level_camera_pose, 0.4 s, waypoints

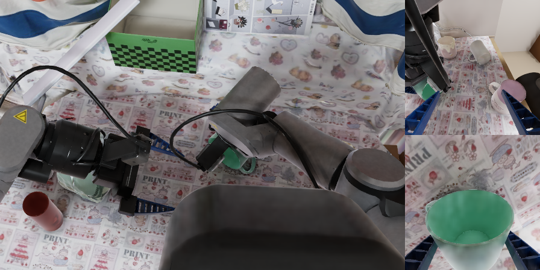R 80 998 464, 4 98 21, -73 -12 67, 87. L -54 856 313, 89 43 -12, -12 -2 -99, 100. Camera 1040, 0 90 43, 100 0 0
R520749366504598521427488567087 L487714328589543488488498401100

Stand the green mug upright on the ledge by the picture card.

R521745367504598521427488567047 L487714328589543488488498401101
